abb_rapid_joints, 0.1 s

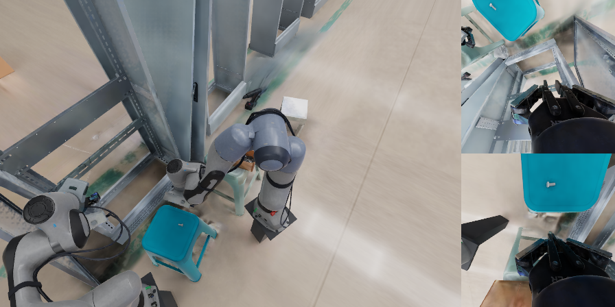R joints 43 -2 8 -151 -2 148 106, 267 -55 86, 0 -2 -100, 80 60 -2, 4. L joints -2 -62 -11 -159 -6 125 -7, 344 309 373, 45 1 -89, 2 100 2, 26. Camera -227 20 1208, 44 -31 -84, -58 -82 0
T_ROB_R: MoveAbsJ [42.6,-2.0,8.4,-150.6,-1.8,147.6,106.1], vmax, fine, tool0;
T_ROB_R: g_MoveTo 4.3;
T_ROB_L: MoveAbsJ [-2.5,-61.9,-11.3,-159.2,-6.2,124.8,-6.5], vmax, fine, tool0;
T_ROB_L: g_MoveTo 26.4;

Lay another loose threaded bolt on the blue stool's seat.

T_ROB_R: MoveAbsJ [44.4,4.9,9.8,-144.4,-3.0,148.9,111.3], vmax, fine, tool0;
T_ROB_R: g_MoveTo 0.4;
